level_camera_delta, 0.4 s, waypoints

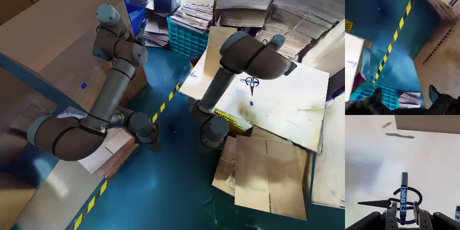R 603 924 769, 0 100 0, 18 0 98, 34. L -243 602 713, 5 89 46, -100 2 8, 87. Camera 1019, -3 90 42, 100 4 0

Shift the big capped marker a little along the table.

R499571497500500500501 L500500500500500500501
